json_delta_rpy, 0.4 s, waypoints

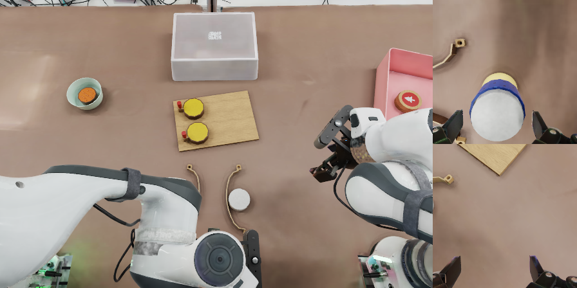R 261 -303 146, 17 21 -96, 77 -64 0, 84. L 0 -1 108, -2 3 -100, -100 0 2, 84. Camera 19 -15 867, 37 1 -93, 0 -100 0

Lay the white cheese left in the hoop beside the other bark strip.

{"right": {"position": {"x": -0.2, "y": 0.0, "z": -0.2}, "rotation": {"roll": 0.0, "pitch": 0.0, "yaw": 0.1}, "grip": 1.00}, "left": {"position": {"x": 2.5, "y": -1.2, "z": -3.2}, "rotation": {"roll": -0.7, "pitch": -1.1, "yaw": 0.5}, "grip": 1.00}}
